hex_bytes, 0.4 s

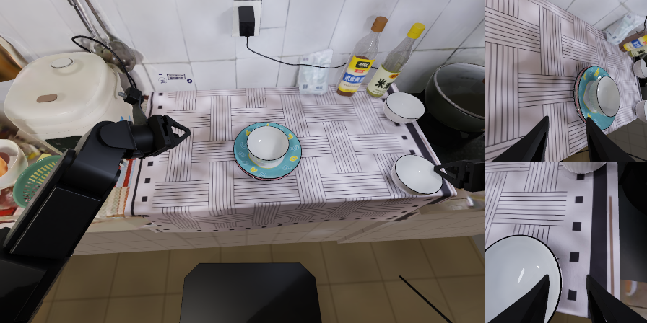R 529 505 262, -21 76 61, 98 14 16, 39. L -149 413 306, 53 63 56, 79 -61 -5, 38. Base. Camera 572, -1 87 49, 100 1 0

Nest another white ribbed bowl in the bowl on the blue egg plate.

7F87E983D80580480B9AF80080080080080080099C800800800
